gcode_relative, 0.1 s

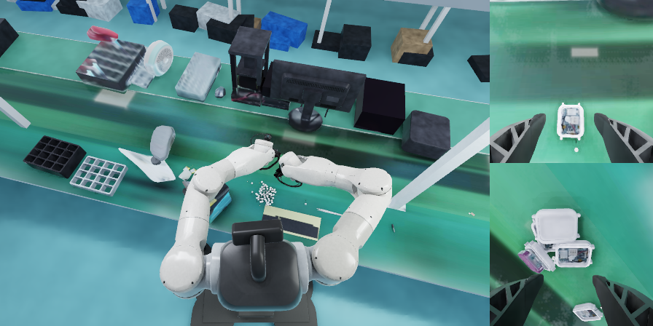R 507 -190 63, 46 -7 -88, -44 85 -30, 53. L 600 -108 63, 53 -20 -82, -35 -94 0, 51. Camera -110 26 1211, 49 -2 -87, -7 -100 -2

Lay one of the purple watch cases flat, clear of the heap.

T1 G91 G1 X-1.0 Y0.0 Z-3.6 A0.6 B0.5 C0.0 S54.7
T2 G91 G1 X0.0 Y0.0 Z0.0 A0.0 B0.0 C0.0 S52.2
